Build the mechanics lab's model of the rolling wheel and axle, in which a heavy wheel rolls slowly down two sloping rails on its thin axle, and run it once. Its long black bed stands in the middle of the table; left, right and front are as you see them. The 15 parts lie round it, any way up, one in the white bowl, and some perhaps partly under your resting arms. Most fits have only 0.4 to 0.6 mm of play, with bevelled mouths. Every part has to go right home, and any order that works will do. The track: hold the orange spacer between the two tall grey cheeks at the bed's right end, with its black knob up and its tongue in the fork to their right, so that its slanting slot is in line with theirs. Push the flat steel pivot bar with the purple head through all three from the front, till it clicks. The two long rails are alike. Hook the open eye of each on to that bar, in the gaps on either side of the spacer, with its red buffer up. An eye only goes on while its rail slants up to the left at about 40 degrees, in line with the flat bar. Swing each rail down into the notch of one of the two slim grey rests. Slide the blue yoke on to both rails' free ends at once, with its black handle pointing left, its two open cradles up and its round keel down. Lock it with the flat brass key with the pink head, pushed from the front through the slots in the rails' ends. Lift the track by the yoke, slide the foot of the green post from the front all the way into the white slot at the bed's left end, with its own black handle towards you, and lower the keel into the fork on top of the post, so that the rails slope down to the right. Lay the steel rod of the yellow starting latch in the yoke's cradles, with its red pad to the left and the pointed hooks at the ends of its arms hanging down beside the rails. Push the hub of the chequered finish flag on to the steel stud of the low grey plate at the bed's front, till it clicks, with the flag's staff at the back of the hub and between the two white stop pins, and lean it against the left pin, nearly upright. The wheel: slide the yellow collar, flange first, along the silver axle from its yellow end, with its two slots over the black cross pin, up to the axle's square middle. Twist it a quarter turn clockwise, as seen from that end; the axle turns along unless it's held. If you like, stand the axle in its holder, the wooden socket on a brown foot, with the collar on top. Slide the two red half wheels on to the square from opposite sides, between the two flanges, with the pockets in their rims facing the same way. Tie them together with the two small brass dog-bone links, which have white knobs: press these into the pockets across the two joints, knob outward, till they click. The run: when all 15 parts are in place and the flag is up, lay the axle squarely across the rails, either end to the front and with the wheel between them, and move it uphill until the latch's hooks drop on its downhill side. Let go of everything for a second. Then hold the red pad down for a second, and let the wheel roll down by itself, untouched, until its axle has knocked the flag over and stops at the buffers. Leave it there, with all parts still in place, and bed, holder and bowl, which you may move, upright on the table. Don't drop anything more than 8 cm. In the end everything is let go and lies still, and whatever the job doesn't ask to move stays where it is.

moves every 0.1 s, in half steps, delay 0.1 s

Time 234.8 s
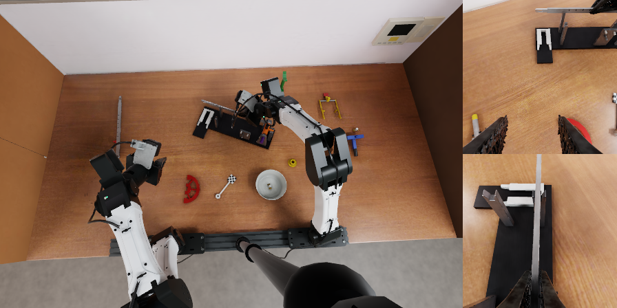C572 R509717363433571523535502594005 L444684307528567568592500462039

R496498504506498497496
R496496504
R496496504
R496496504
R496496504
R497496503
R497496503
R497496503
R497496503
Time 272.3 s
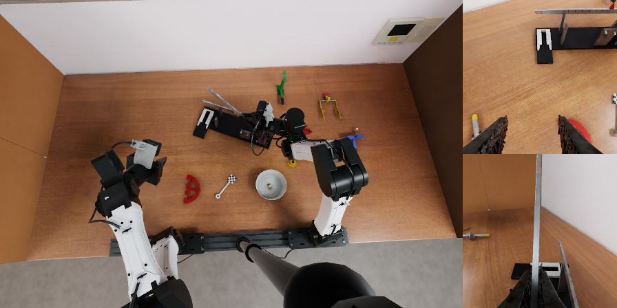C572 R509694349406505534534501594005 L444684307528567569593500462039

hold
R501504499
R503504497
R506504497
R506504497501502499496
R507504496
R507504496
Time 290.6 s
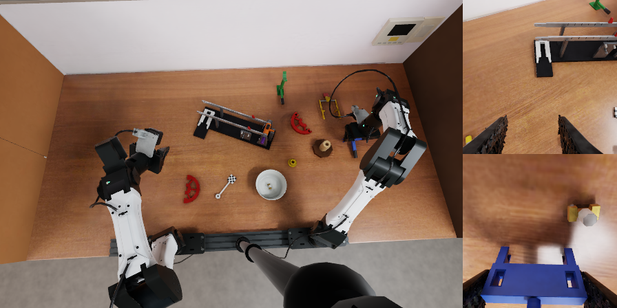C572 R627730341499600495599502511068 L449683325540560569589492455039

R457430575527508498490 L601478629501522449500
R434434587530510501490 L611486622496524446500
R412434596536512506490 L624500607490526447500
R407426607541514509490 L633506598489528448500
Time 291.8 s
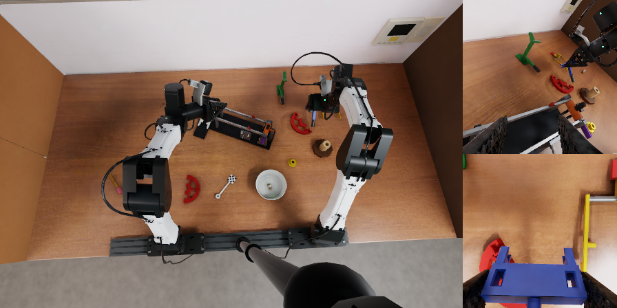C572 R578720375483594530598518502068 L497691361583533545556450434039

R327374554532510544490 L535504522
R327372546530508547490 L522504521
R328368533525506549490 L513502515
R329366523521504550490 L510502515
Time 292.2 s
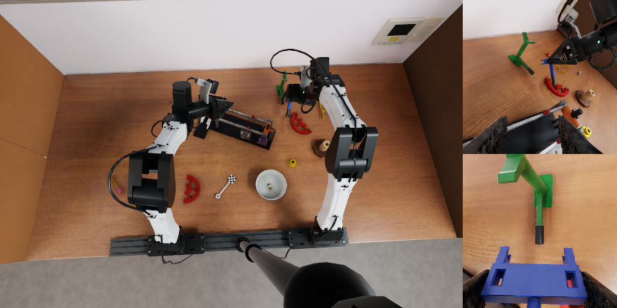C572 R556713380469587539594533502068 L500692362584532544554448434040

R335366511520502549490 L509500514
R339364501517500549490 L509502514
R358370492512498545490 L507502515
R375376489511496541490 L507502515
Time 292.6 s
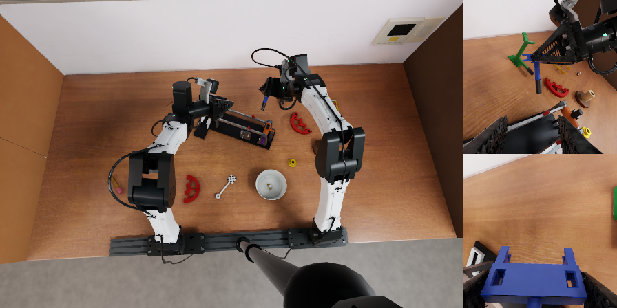C572 R532705381453578542587550504068 L500692362584532544554448434040

R398382489512498536490 L506502511
R409384488512498534490 L503500506
R426390485509496528490
R436398483509496525490
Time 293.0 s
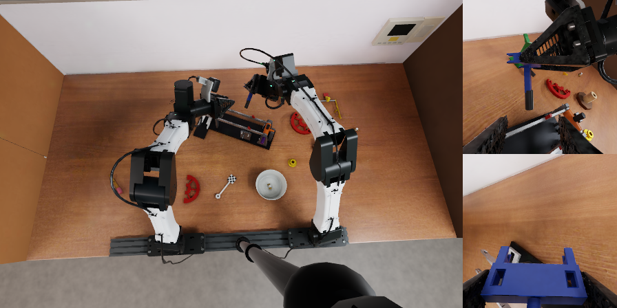C572 R519700380444572542580560504068 L501692364584532544555448434040

R450406489510496521490
R460408493512496519490
R470412494513496515490
R474412495513496512490
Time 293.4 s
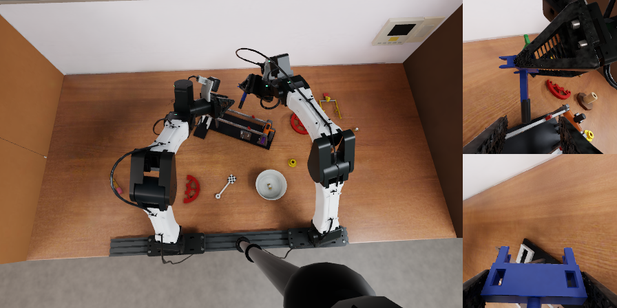C572 R515699379441570541577563504068 L501692364584532544555448434040

R476414496513496512490
R476414496513496512490
R476414496514496511490
R477414495514496511490
R480424495513498510490
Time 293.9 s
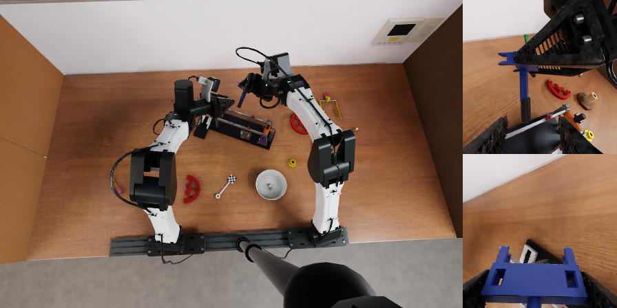C572 R514694379439568542576565505068 L501692364584532544555448434040

R489448497509498508490
R496480499
R500506503
R501514501
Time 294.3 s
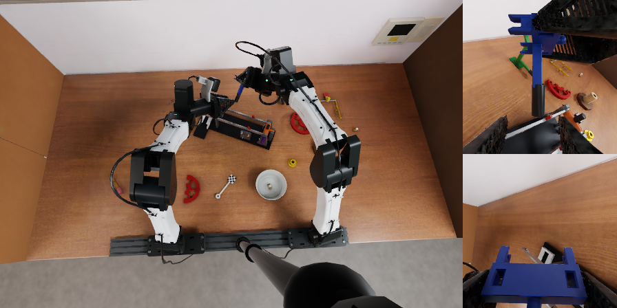C572 R512686378436563544573567509068 L501692364584532544555448434040

R503514503
R503514503
R503514503
R501514501
R501514501
R501514501
R503514500
R501514501
R501514501
R500514500
R500512500
R501510499
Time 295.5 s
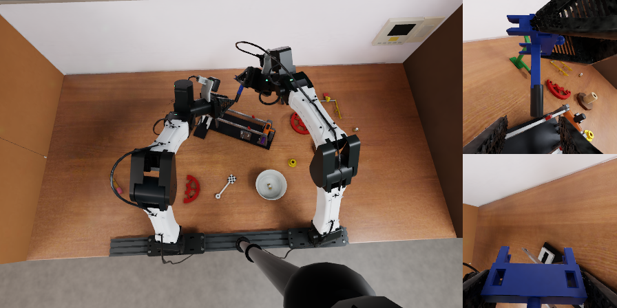C572 R512687378436563544573567509068 L501692364584532544555448434040

R501506499
R501506499
R501506499
R501506499 L506502503
R501506499 L510502504
R501504499 L521504509
L527506515501498501500
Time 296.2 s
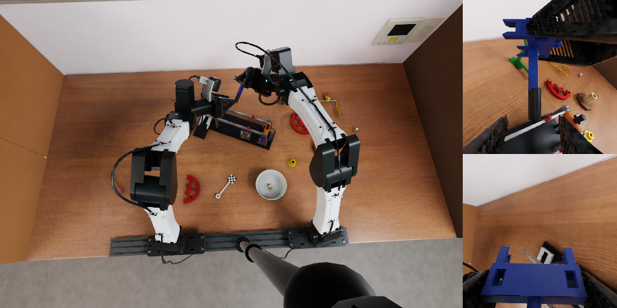C572 R512687378436564544573567509068 L502692364584532544554448434040

L523506514
L517508514
L512508514
L510508515
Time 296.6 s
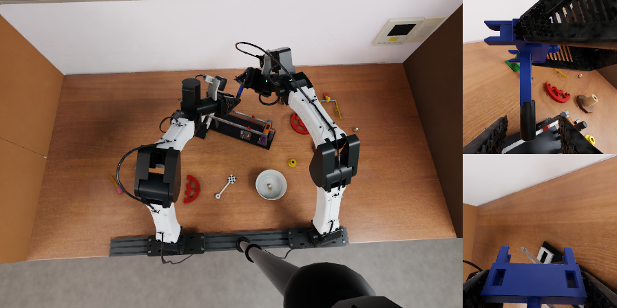C572 R512687378436564544573567509068 L507693366584531544554449433040

L512508514
L512508511
L510506510
L510506510
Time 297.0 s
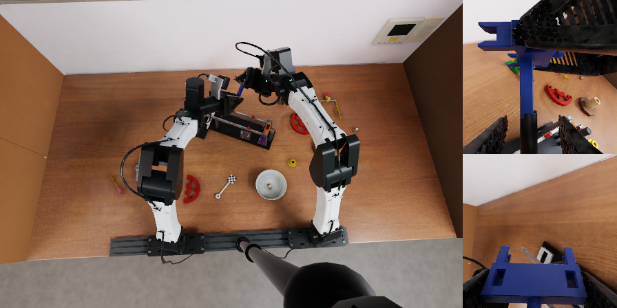C572 R512687378436564544573567509068 L509694367584532544554449433040

L506504508
L502504507
L497502506
L496502504
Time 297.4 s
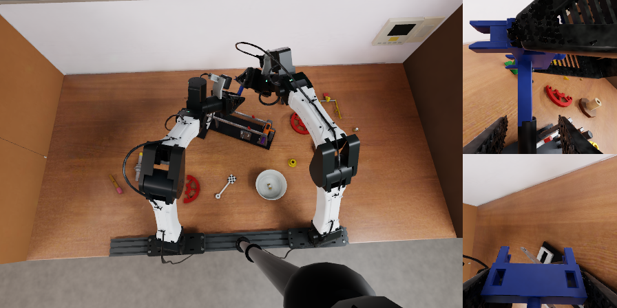C572 R512687378436564544573567509068 L510694368584532544554449434040

L496502504
L497502503
L497502503
hold
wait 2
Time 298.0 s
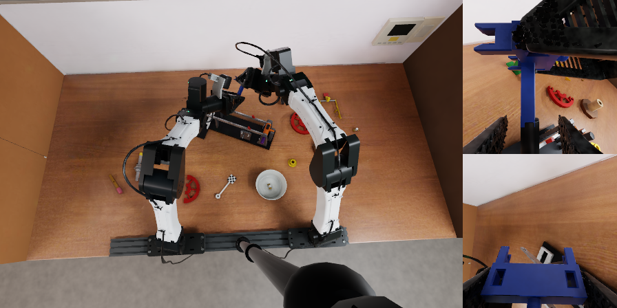C572 R512687378436564544573567509068 L510695368583532545555449434040

L500500500500500500461
L500500500500500500461
L500500500500500500485
L499500499500500500489
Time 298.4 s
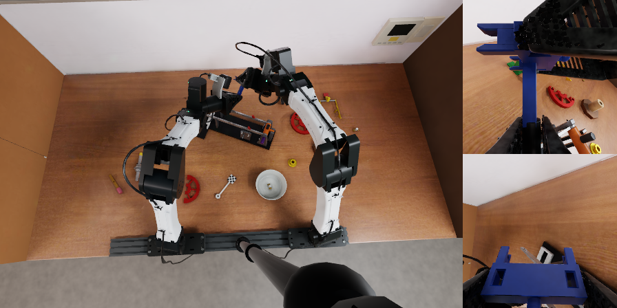C572 R512687378436564544573567509068 L510695369583532545555449434013

L500500500500500500489
L500500500500500500489
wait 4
R500500500499500499519
R500500500500500500519
R499500501500500500516
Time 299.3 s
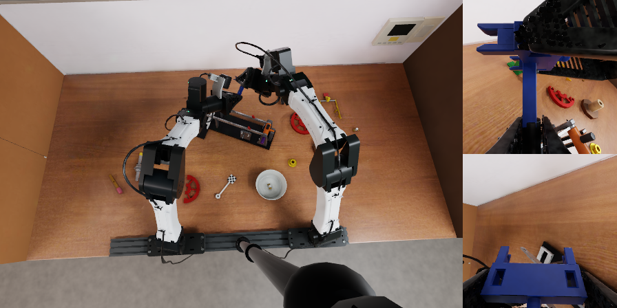C572 R512687378437564543574567509085 L510695369583532545555449434012

hold
hold
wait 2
R500496503
R500496503
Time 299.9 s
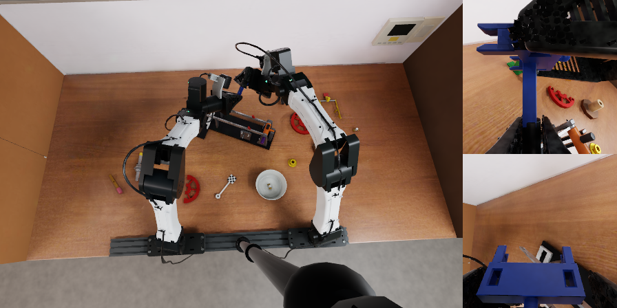C572 R512688378437564543574567508085 L510695369583532545555449434013

R500494503
R499494501
R499494501
R500494503
R500494503
R499494501
R499496501
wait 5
L487504507506498503490
L474506516510496507490
R514490494 L450516532520492516490
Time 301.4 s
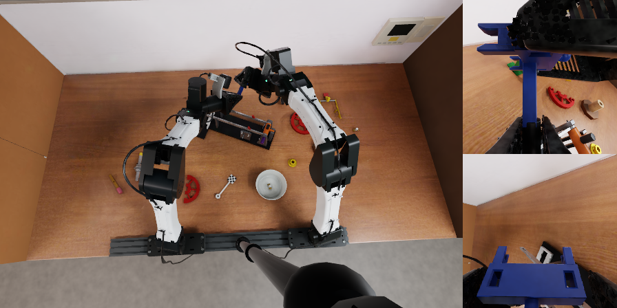C572 R512688378437564543574567509085 L510695369583532546556450434013

R527482489501502499500 L429524549530488523490
R505478460506486494500 L411524559536486529490
R485476431511472488500 L408520559538486533490
R440496407521452484500 L419512550536488532490
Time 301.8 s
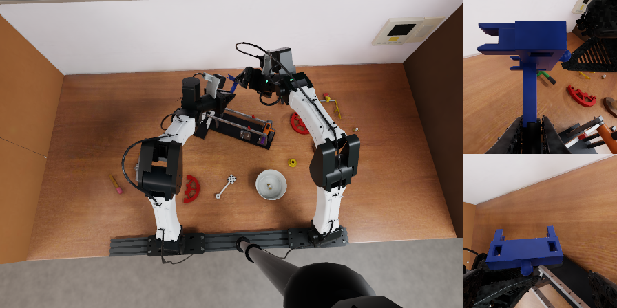C572 R512688375437566541576564514085 L498700377575535556565468432013

R398514395528438482500 L429508543533490529490
R370534382531428482500 L430510539530492529490
R371546375531424482500 L426514540531490532490
R394542383531428485460 L406518546532488539490
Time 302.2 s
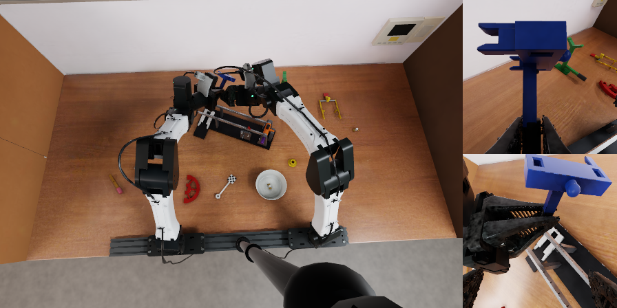C572 R494693361432567529572554544085 L490702381569536563571484431013

R409536389531434488460 L392522550535486544490
R438528411524448492475 L387522547535486547490
R458522428517460494493 L388524543532488547490
R483510454510476498500 L379526540533488553490
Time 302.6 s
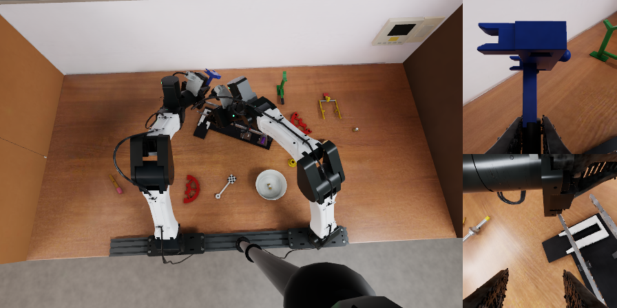C572 R481699348429568518558542570040 L474706388557538573576509436013

R496504472506486500500 L368526540534488560490
R502502474500492500500 L345526538536486570490
R502498477499492501500 L328524538537486580490
R502498477497494500500 L370466542553496572490
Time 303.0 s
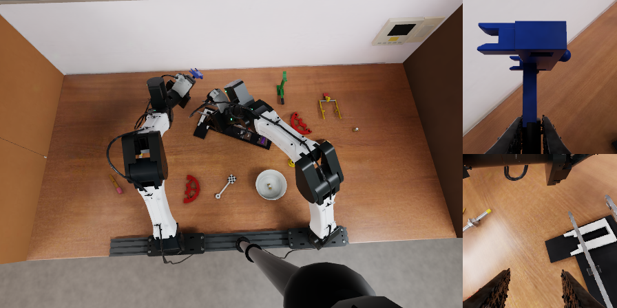C572 R480699347429568518556539573040 L453711394540539583573542445013

R501498476496494502500 L416408545567508563490
R501494479 L491360533570524545490
R500490483 L541340517569536532490
R498486490 L569342494561544522490
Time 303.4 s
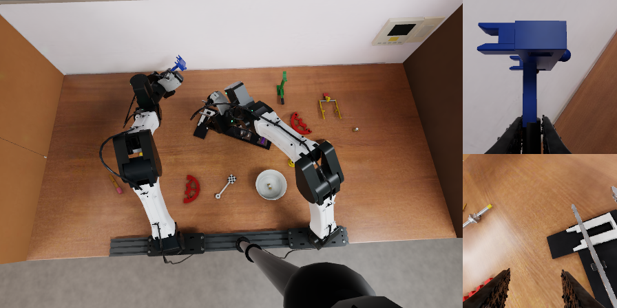C572 R480701345428568515554541574040 L444694401536516592555576466013

R500486494 L577332480561546520490
R500496497 L587326461563548521490
L595318447566550524490
R501506499 L577364433566550535490
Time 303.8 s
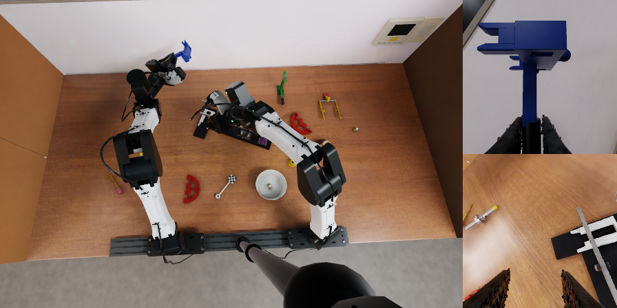C572 R480698344427567515553541574040 L454673400554491584541590483013

R501506501 L559404423566550544490
R501504501 L520498439544536544490
L489578459521522539490
L457640473504510534490
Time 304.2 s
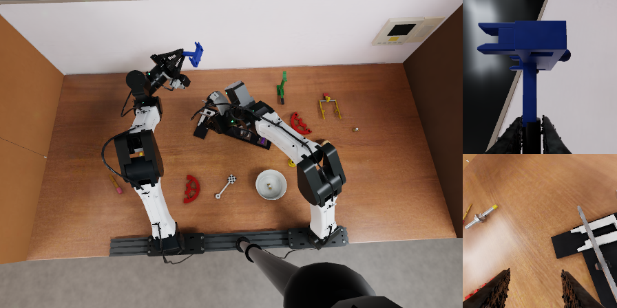C572 R480699344427567515553541574040 L461664391573481565521598505013

L444682477495504528490
L450686472491504524490
L461664466493506521490
L471630461499506518490
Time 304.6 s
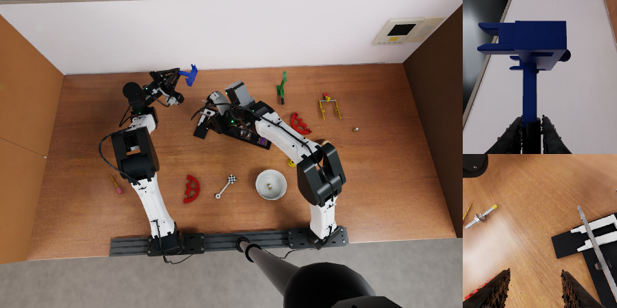C572 R480699344427567515553541574040 L452693389576493565507600502013

L475612460499506516490
L479598461497504511490
L482590461496504510490
L496576463496504507490
